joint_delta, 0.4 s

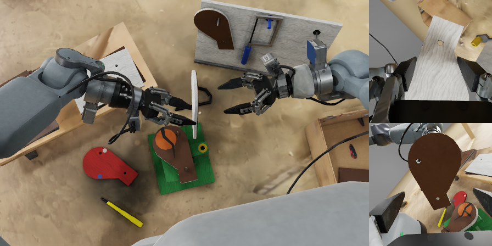R joints -37 30 -34 86 74 -6 -63, 344 -90 343, 2 99 -13, 75 -10 -65, 101. L joints 1 -47 70 -79 107 -15 -63, 329 -16 319, -39 -86 -31, 74 -10 -66, 62. Camera 112 45 1191, 22 -5 -97, -21 -98 0

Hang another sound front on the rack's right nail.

R493545493520497503557501 L500500500500500500500461
